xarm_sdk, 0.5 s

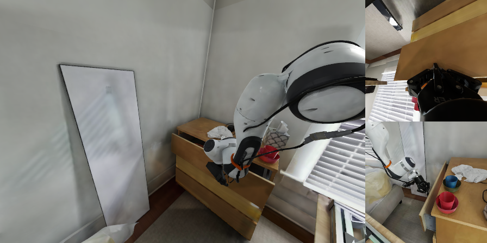R 470 -132 -82, -18 -69 -71, 97 -26 1, 0. Camera 245 522 461, 72 -60 -36, -62 -78 8
arm.set_servo_cartesian([469.7, -131.9, -82.3, 179.0, 45.1, 74.2])
arm.set_gripper_position(0)

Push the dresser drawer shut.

arm.set_servo_cartesian([481.4, -201.6, -81.5, 180.4, 45.1, 75.5])
